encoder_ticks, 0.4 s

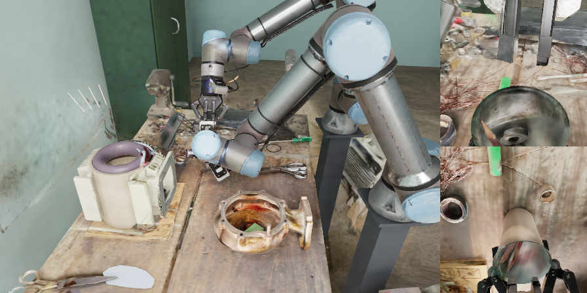R joints 91 -75 106 -127 -62 -77, 565 15 164, 8 47 -88, -98 18 0, 15. L joints 75 -56 112 -162 -139 -111, 568 35 69, 0 -77 -64, -100 0 1, 64. Camera 555 996 713, -2 -84 -53, -100 3 0
3082,1197,3257,605,1339,1172,15,2905,1410,3320,201,466,781,64

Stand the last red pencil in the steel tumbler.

3066,1152,3224,690,1341,1154,16,2905,1410,3320,201,466,781,25
